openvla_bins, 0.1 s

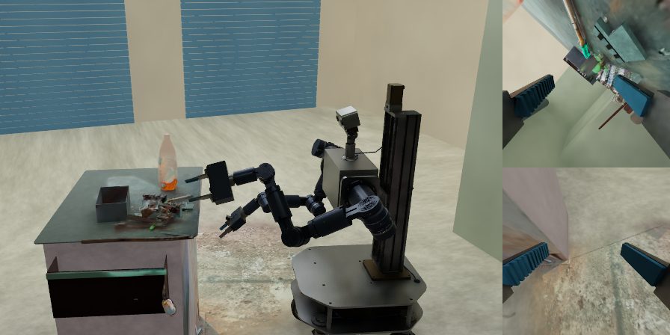R -163 357 2727, -75 64 17, -4 -30 95, 92. L -238 89 1927, -97 25 1, 22 86 -45, 76. Base. Camera 820, 0 -94 -34

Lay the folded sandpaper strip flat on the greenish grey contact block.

128 128 128 128 128 128 254 128 128 128 166 119 128 211 128 128 128
